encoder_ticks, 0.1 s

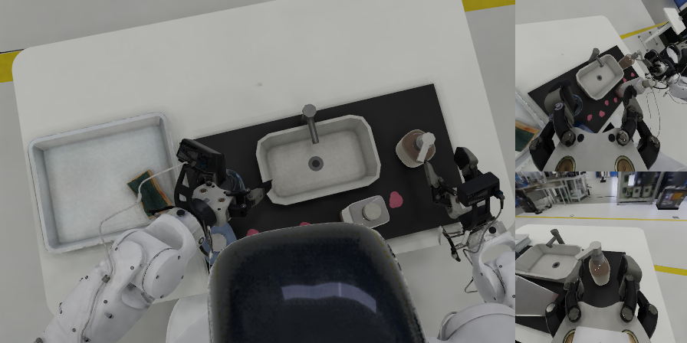R joints -132 -51 97 -101 -57 -11 -31, 310 -358 157, 96 25 -12, 24 -97 -6, 63. L joints 85 -50 -50 -128 37 14 -31, 325 14 239, 53 -70 -48, -56 -71 43, 86. Camera 160 20 1348, 15 -2 -99, -16 -99 0
541,1464,3150,904,1396,1919,1697,63,3018,1485,1481,590,2473,2207,1697,86

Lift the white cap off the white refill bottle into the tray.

561,1453,3117,947,1341,1943,1664,62,2957,1451,1542,583,2525,2227,1623,83
